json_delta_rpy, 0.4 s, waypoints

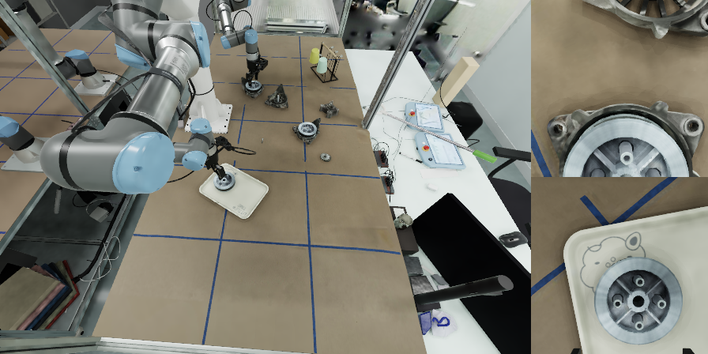R 136 -507 105, 0 0 -100, 76 -66 0, 88. L 254 307 71, 0 0 -100, -40 -91 0, 87. Camera 406 -1131 1004, -2 57 -82, 100 5 1

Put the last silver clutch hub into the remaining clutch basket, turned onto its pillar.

{"right": {"rotation": {"roll": 0.1, "pitch": 0.0, "yaw": 0.0}}, "left": {"position": {"x": 0.8, "y": 0.4, "z": 96.1}, "rotation": {"roll": 0.1, "pitch": 0.0, "yaw": 0.1}, "grip": 1.00}}
